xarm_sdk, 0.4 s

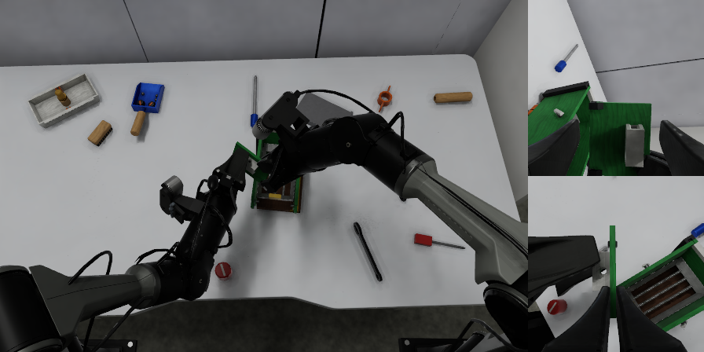R 317 0 199, 21 59 -78, 79 -57 -22, 5. L 318 53 177, 92 -35 -18, 11 -22 97, 73. Camera 9 2 853, 40 0 -92, -1 -100 -1
right.set_servo_cartesian([317.2, 0.0, 199.3, -164.4, -36.1, 45.0])
right.set_gripper_position(40)
left.set_servo_cartesian([318.1, 53.2, 176.8, 100.4, -9.4, 67.5])
left.set_gripper_position(625)

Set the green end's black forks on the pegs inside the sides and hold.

right.set_servo_cartesian([316.7, -0.1, 199.1, -164.4, -36.0, 45.1])
right.set_gripper_position(0)
left.set_servo_cartesian([300.9, 60.6, 179.0, 100.5, -9.9, 67.2])
left.set_gripper_position(624)
